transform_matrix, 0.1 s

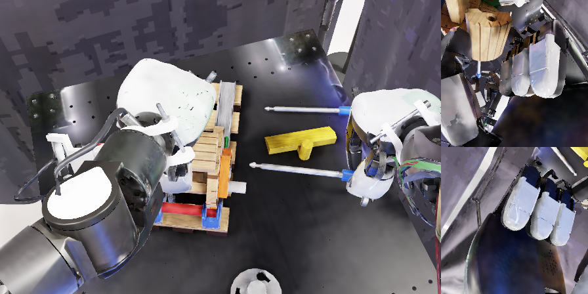R 401 -168 111, 13 50 -86, -91 40 10, 11, tips 33 88 68, 33 51 73, 25 75 6, 39 75 -6, 52 74 -22. L 477 32 153, 4 -30 -95, 91 -39 16, 45, tips 22 -103 71, 21 -32 73, 23 -72 9, 39 -70 -3, 56 -67 -12. Camera 171 74 698, 47 -14 -87, -29 -96 0
right matrix: -0.388 -0.913 0.127 0.401 -0.770 0.397 0.499 -0.168 -0.506 0.096 -0.857 0.111; gripper: 0.011; thumb: 0.033 0.088 0.068; index: 0.033 0.051 0.073; middle: 0.025 0.075 0.006; ring: 0.039 0.075 -0.006; little: 0.052 0.074 -0.022
left matrix: 0.416 0.908 0.037 0.477 0.872 -0.387 -0.300 0.032 -0.259 0.157 -0.953 0.153; gripper: 0.045; thumb: 0.022 -0.103 0.071; index: 0.021 -0.032 0.073; middle: 0.023 -0.072 0.009; ring: 0.039 -0.070 -0.003; little: 0.056 -0.067 -0.012

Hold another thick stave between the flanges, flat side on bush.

right matrix: -0.389 -0.913 0.126 0.401 -0.770 0.397 0.499 -0.168 -0.505 0.097 -0.857 0.111; gripper: 0.000; thumb: 0.033 0.088 0.069
left matrix: 0.410 0.911 0.045 0.481 0.874 -0.378 -0.305 0.039 -0.261 0.164 -0.951 0.155; gripper: 0.000; thumb: 0.022 -0.104 0.071; index: 0.021 -0.031 0.074
